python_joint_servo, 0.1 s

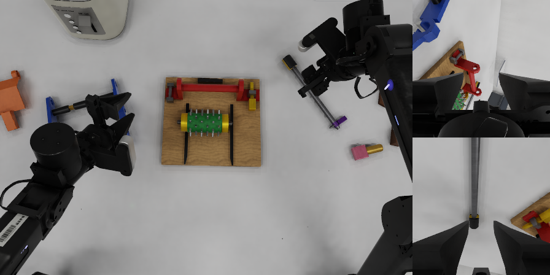R joints 6 122 111 -64 -9 -30, 469 -231 84, 23 19 -95, -60 80 1, 35. L joints -14 75 36 14 14 85, 373 163 135, 79 -45 -42, 45 -4 89, 53. Camera 160 5 759, 24 0 -97, 2 -100 0
right.servo_j([0.097, 2.133, 1.945, -1.118, -0.163, -0.528])
right.gripper.move(0.035)
left.servo_j([-0.251, 1.308, 0.622, 0.245, 0.252, 1.488])
left.gripper.move(0.053)

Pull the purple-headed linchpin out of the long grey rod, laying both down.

right.servo_j([0.093, 2.149, 1.937, -1.092, -0.138, -0.501])
right.gripper.move(0.034)
left.servo_j([-0.253, 1.302, 0.618, 0.264, 0.232, 1.482])
left.gripper.move(0.054)
